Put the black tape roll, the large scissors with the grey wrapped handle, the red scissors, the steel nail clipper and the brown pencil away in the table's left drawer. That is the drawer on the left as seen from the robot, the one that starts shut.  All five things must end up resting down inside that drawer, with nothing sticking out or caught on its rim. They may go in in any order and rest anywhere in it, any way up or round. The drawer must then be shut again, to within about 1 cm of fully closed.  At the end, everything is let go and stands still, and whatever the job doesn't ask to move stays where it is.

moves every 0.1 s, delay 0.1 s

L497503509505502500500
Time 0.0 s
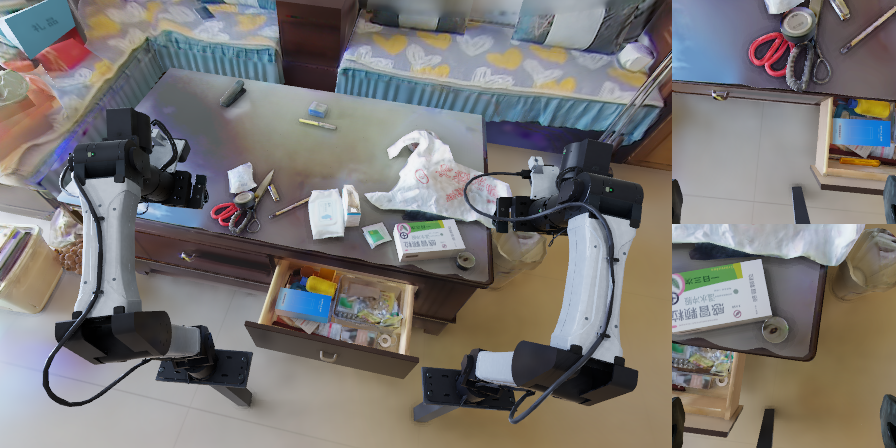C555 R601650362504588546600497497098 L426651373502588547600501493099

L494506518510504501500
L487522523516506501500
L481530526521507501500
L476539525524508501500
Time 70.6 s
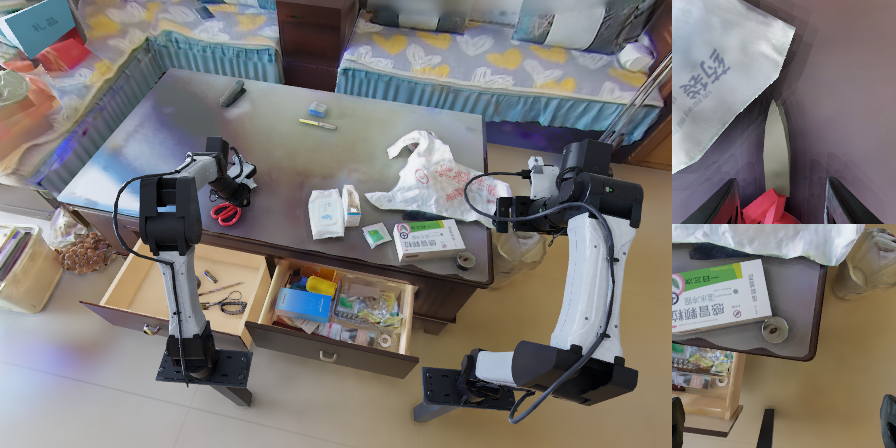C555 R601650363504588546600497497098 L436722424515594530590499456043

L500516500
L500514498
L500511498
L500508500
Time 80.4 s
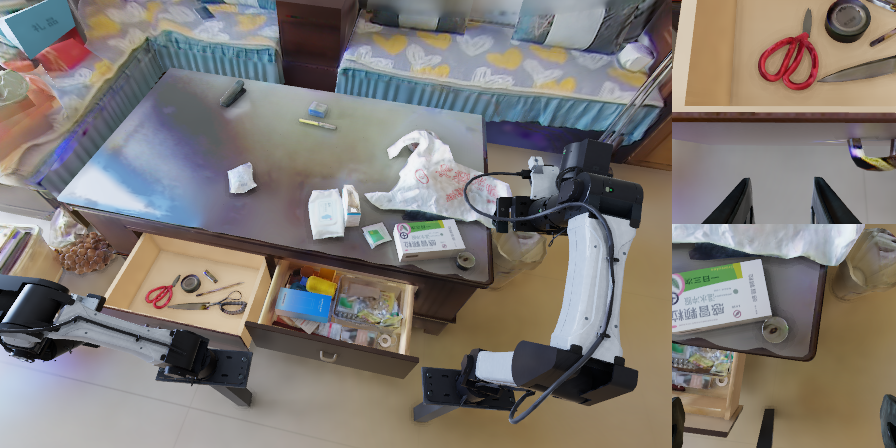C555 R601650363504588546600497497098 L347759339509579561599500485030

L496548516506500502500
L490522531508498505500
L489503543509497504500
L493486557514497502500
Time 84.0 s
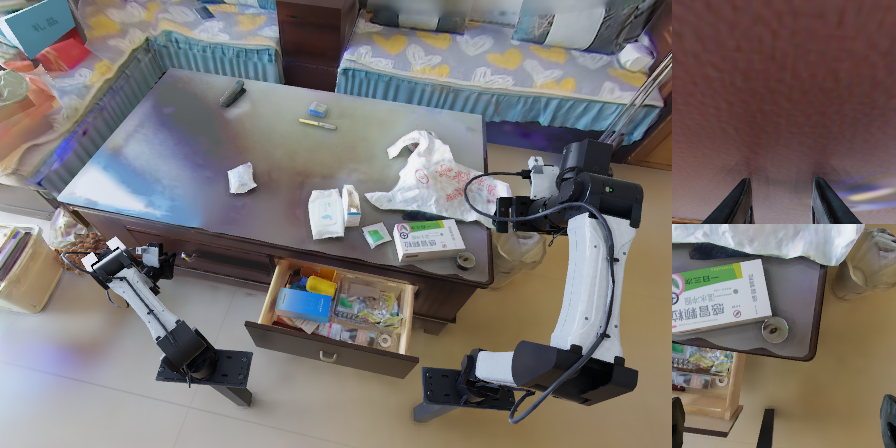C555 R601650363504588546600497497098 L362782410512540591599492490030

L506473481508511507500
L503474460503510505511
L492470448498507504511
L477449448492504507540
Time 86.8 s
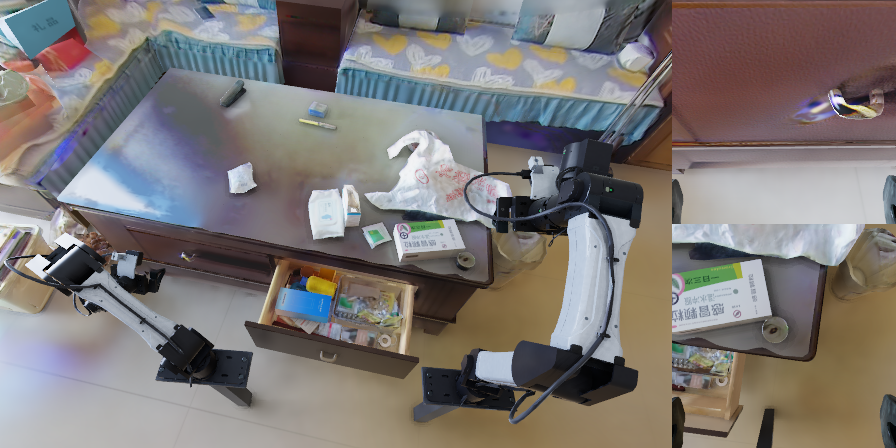C555 R601650363504588546600497497098 L359762387515555582598499483098

hold
hold
hold
hold
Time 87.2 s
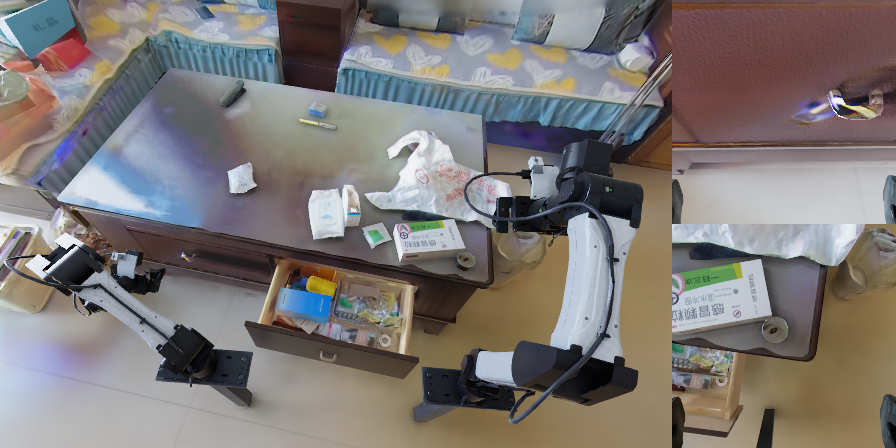C555 R601650363504588546600497497098 L359762387515554583598499483098

done
